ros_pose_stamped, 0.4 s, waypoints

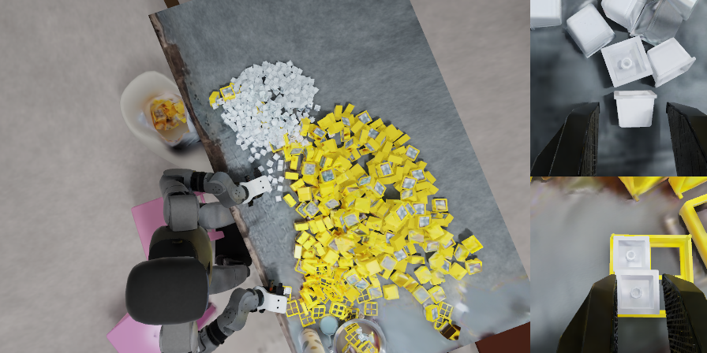R 248 -126 39, 68 -7 -73, -10 -100 1, 18. L 180 213 25, 48 20 -85, 38 -92 1, 28. Camera 197 158 1062, 0 9 -100, 100 1 0
right_pose: {position: {x: 0.2479, y: -0.1262, z: 0.0385}, orientation: {x: 0.928, y: -0.044, z: 0.369, w: 0.020}}
right_gripper: {position: 0.0176}
left_pose: {position: {x: 0.1797, y: 0.2130, z: 0.0254}, orientation: {x: -0.944, y: -0.189, z: -0.267, w: 0.050}}
left_gripper: {position: 0.0282}

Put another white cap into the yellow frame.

right_pose: {position: {x: 0.2490, y: -0.1265, z: 0.0286}, orientation: {x: 0.928, y: -0.045, z: 0.368, w: 0.023}}
right_gripper: {position: 0.0113}
left_pose: {position: {x: 0.1802, y: 0.2138, z: 0.0160}, orientation: {x: -0.944, y: -0.190, z: -0.266, w: 0.052}}
left_gripper: {position: 0.0278}
